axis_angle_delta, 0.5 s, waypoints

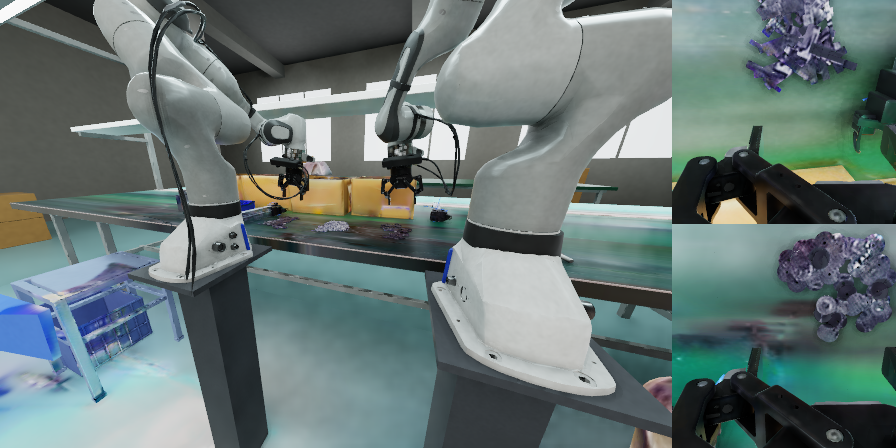R 435 -134 87, 0 -12 -99, 0 99 -12, 88. L 432 348 86, 0 12 -99, 1 99 12, 86. Camera -377 -154 225, 91 32 -27, 34 -94 0

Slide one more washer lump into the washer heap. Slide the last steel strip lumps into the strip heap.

right position: 0.0 0.0 0.0; rotation: 0.49 -0.85 -0.21 0.1
left position: -11.4 -2.7 -4.0; rotation: -0.02 0.00 -1.00 18.7; gripper: 8.7
